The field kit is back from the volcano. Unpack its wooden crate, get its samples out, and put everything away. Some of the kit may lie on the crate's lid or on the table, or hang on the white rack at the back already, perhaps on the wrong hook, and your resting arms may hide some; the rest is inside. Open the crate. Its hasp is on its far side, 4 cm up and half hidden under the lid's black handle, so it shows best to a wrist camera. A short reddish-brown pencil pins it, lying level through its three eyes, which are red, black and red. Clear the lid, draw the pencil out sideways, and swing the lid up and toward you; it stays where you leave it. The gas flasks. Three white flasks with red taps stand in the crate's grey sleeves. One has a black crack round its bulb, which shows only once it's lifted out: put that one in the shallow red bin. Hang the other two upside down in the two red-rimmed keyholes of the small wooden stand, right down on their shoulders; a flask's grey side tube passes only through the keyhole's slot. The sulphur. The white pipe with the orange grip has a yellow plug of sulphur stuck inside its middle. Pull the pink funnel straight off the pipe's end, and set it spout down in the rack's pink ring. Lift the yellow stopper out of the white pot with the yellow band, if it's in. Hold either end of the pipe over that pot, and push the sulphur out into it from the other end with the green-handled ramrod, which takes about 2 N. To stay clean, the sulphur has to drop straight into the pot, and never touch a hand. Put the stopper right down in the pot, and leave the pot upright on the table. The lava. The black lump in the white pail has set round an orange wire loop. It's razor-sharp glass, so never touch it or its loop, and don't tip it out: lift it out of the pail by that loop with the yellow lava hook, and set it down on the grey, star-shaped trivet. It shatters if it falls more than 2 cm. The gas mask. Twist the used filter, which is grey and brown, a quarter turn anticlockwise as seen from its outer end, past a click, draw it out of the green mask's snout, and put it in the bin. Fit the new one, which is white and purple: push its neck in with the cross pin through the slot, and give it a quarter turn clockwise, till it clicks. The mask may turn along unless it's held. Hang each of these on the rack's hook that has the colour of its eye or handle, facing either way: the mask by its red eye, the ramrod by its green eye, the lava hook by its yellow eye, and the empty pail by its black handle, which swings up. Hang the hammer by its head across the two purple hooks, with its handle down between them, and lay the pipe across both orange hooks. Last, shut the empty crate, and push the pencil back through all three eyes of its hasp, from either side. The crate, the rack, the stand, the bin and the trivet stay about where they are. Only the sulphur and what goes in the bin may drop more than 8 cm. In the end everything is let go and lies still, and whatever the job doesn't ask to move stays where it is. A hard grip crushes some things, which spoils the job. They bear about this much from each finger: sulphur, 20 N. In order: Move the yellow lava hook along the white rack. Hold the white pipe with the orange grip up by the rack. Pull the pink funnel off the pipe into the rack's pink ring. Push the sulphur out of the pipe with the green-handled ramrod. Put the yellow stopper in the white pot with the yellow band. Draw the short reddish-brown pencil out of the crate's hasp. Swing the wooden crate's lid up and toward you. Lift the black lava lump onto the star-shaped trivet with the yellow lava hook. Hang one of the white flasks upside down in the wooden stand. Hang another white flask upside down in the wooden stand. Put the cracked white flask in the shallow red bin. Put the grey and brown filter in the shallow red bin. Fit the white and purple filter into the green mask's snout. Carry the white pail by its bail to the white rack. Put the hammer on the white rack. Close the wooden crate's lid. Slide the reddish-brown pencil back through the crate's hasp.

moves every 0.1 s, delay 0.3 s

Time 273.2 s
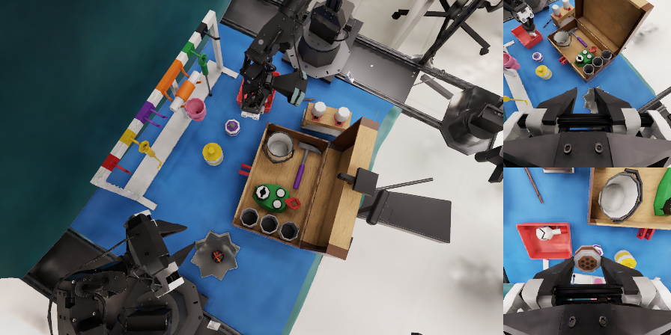C575 R505690348498600498477498403045 L472655257561570536551500414031

R496534552503502497490
R499541533503502497490
R501546517503502497490
R504549507503501496490
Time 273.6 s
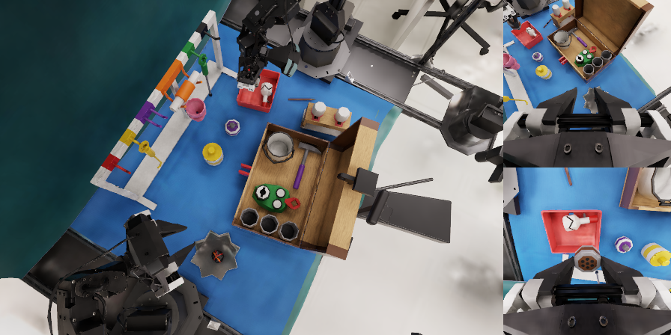C575 R502696372497600498476498403045 L472655257561570536551500414031

R504550505503500495490
R505537505503500495490
R505523506503501496490
R505515506503501496490
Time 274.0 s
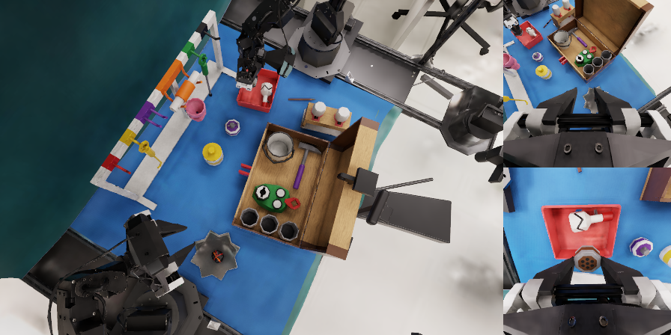C575 R501707377496600498475497403045 L472655257561570536551500414031

R505513506503501496490
R506513506504500495490
R506513507504500495490
R505510505503501496515
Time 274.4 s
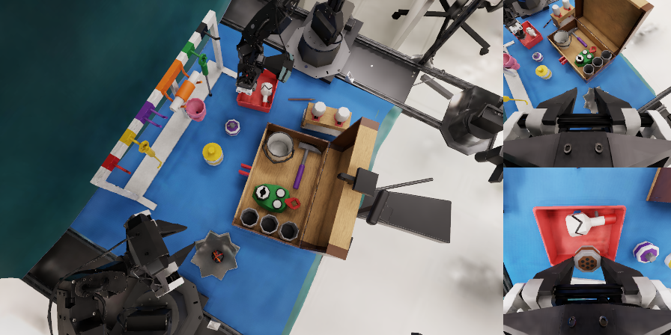C575 R501712377496600498475497403045 L472655257561570536551500414031

R503505504501501498515
R501503503501501499511
hold
hold
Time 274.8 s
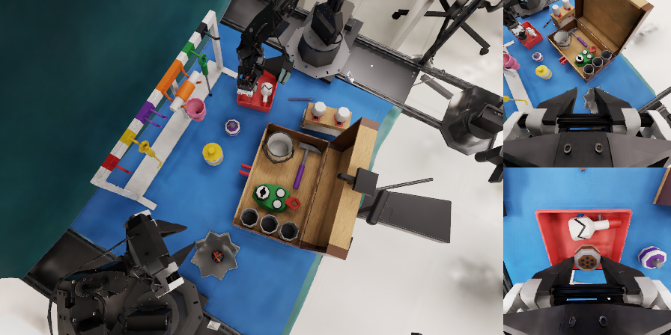C575 R502715378499600500475500403053 L472655257561570536551500414031

hold
hold
hold
hold
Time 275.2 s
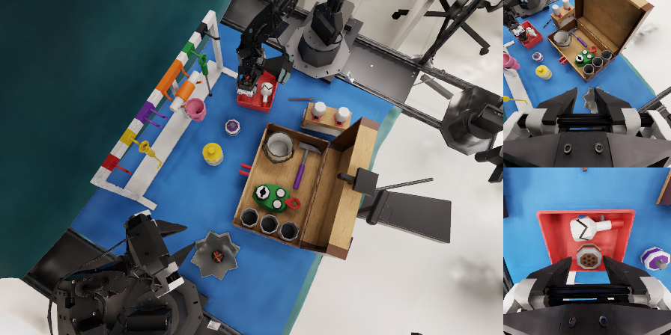C575 R502715379500600501475501403059 L472655257561570536551500414031

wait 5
R500487499
R500475499
R498464498
R497461497
R489469477499492501490
R480478456499485501490
R476484442498480501483
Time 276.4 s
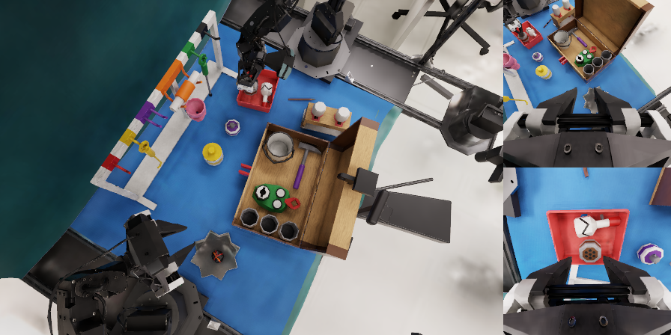C575 R503708379501600502474502403059 L472655257561570536551500414031

R476486438499479501487
R475486438499479501489
R476486437499479501495
R482498452499483501500
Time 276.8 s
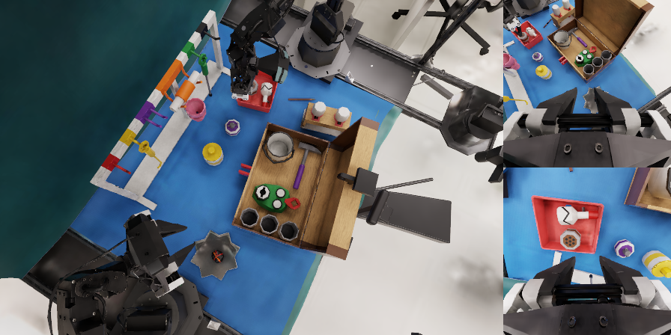C575 R496701366501600502489502401042 L472655257561570536551500414031

R487512466499488501500
R493509481498494501500
R496502489498497501500
R499496492498498501500
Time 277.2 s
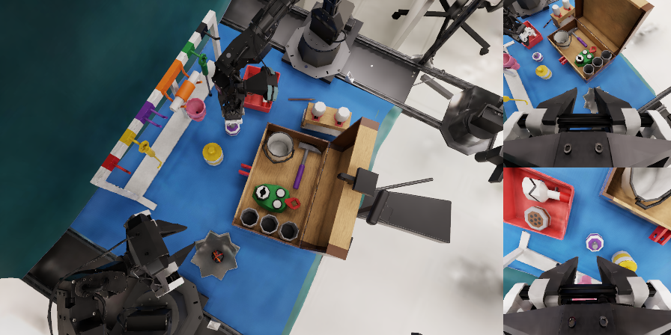C575 R489699349501600502509502400034 L472655257561570536551500414031

R500495493498498501500
R500494494498498502500
R500494494498498502500
R500494495
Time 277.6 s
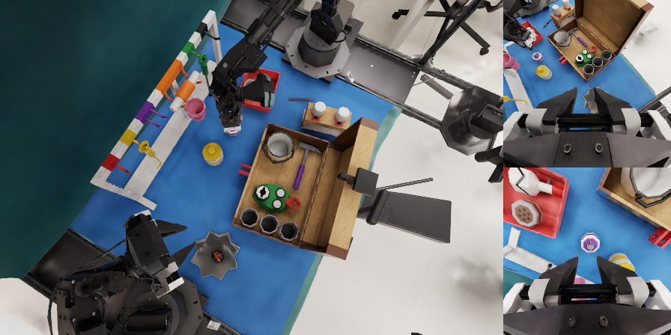C575 R488703345501600502513502401034 L472655257561570536551500414031

R500495496
R500496498
R499496499
R500497500
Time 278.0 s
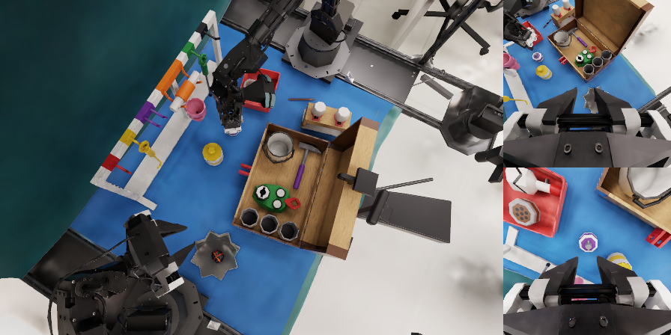C575 R488703344500600502515501401034 L472655257561570536551500414031

R500499500
hold
hold
hold
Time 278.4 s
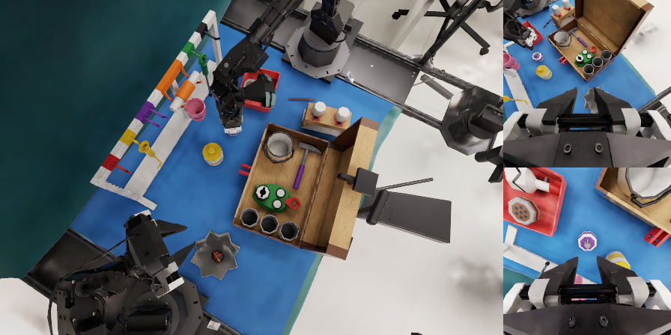C575 R487702344500600501515501401034 L472655257561570536551500414031

R500512500
R500522500
R502528502
R503523503
R503520503502499498500
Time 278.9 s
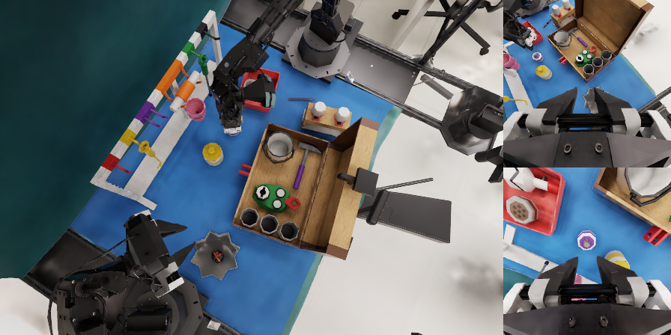C575 R487702344499600500515500401034 L472655257561570536551500414031

R503521503502499498500
R502521504502499498500
R502519504
R503517504
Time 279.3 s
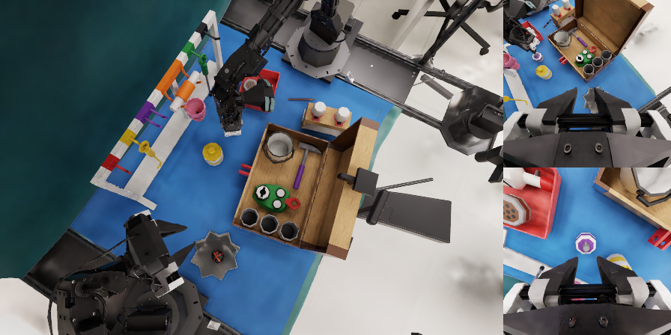C575 R487707343498600499515499401034 L472655257561570536551500414031

R503517504
R503517503
R503517503
R503513504
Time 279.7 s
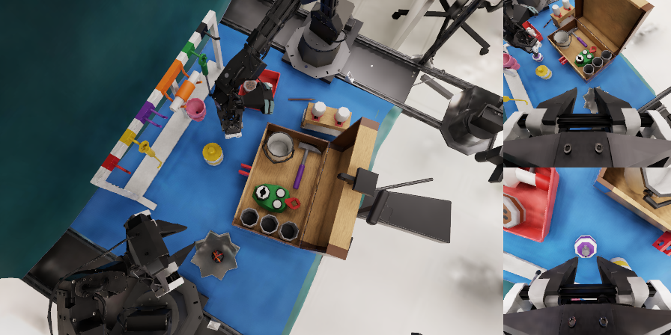C575 R487712343498600499516499401034 L472655257561570536551500414031

R503510504
R503508504
R504508504
R504508504
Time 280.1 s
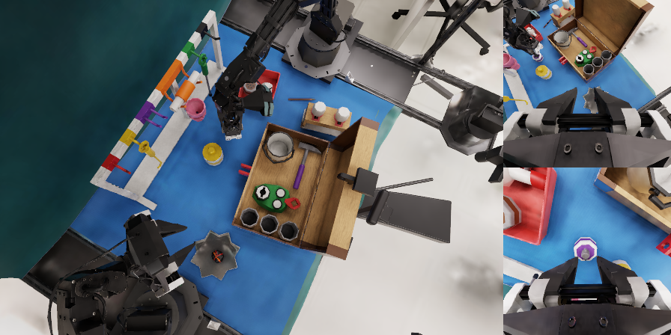C575 R487714343498600499516499401034 L472655257561570536551500414031

R502506503
R501504502
R501502501
hold
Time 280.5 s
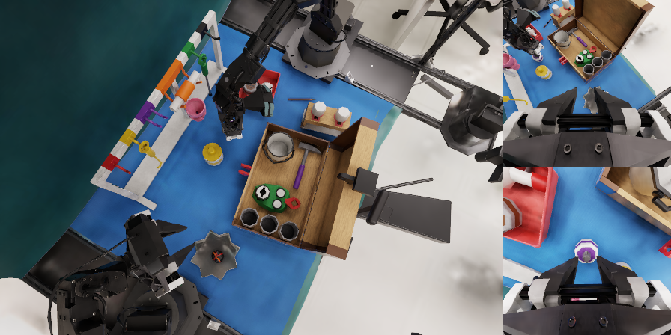C575 R487715343499600500516500401034 L472655257561570536551500414031

hold
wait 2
R500500500500500500472
R500500500500500500472
R499500501501500500485
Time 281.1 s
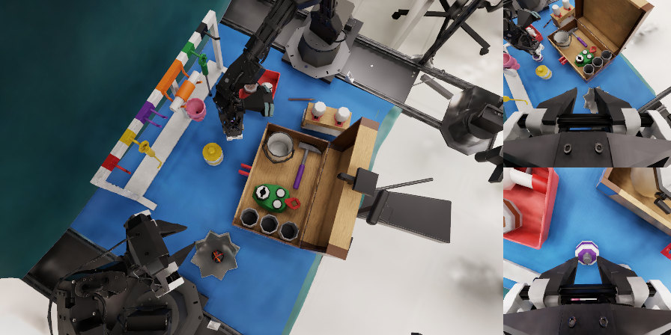C575 R488716344500600500516500401034 L472655257561570536551500414031

R500500500500500500491
R500500500500500500491
R500500500500500500491
R500483500
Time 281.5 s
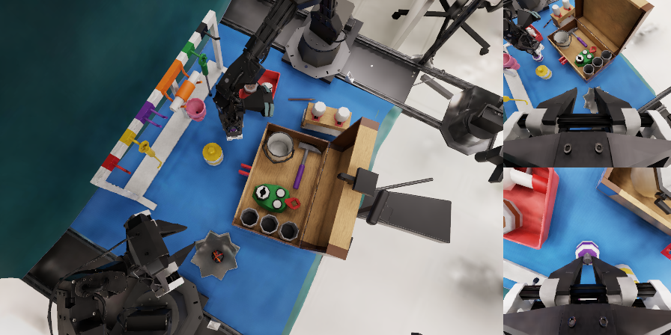C575 R488716344500600501516501401015 L472655257561570536551500414031

R500465500
R498449498
R496442496
R496460496
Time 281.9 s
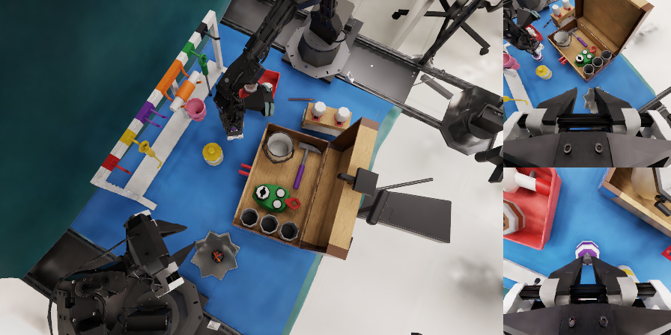C575 R488715345501600502517502401015 L472655257561570536551500414031

R496477497
R497488497
R497490497
R496490497
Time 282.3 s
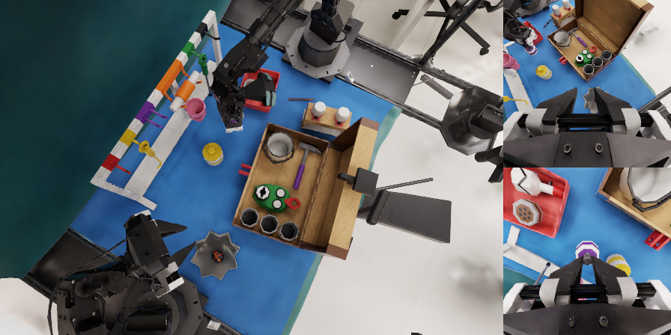C575 R488702345502600502517502401015 L472655257561570536551500414031

R496490496498500502490
R497493497
R498496499
R500498500
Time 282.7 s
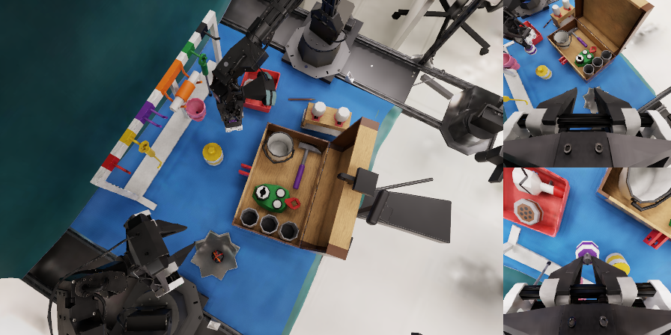C575 R488700344501600502517502401015 L472655257561570536551500414031

hold
hold
hold
hold
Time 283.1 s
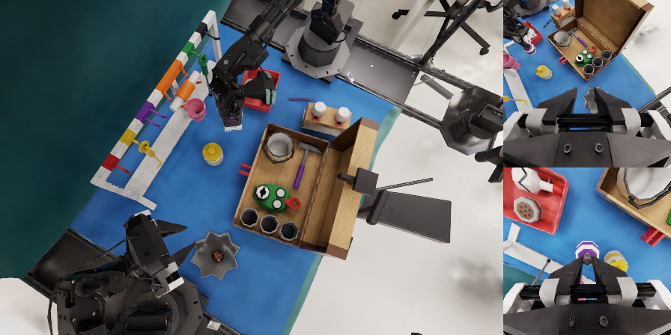C575 R488699344500600501517501401015 L472655257561570536551500414031

R506503489493498504490
R512505478486497509490
R517507471483496511490
R520506469482495511490
R519504470481496511490
R517502471481497511490
